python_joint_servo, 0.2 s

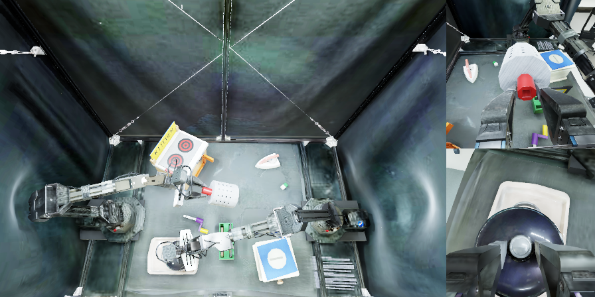R joints 13 44 -36 0 45 1, -155 186 91, -13 56 -82, 97 23 -1, 32. L joints 18 -28 38 -62 23 63, 53 72 309, -8 -94 -34, -100 5 8, 26. Camera -219 12 1231, 44 -1 -90, 1 -100 1
right.servo_j([0.223, 0.772, -0.632, -0.004, 0.792, 0.015])
right.gripper.move(0.032)
left.servo_j([0.319, -0.483, 0.655, -1.074, 0.408, 1.098])
left.gripper.move(0.026)

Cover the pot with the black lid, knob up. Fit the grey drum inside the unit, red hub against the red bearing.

right.servo_j([0.222, 0.756, -0.652, -0.005, 0.817, 0.013])
right.gripper.move(0.044)
left.gripper.move(0.000)
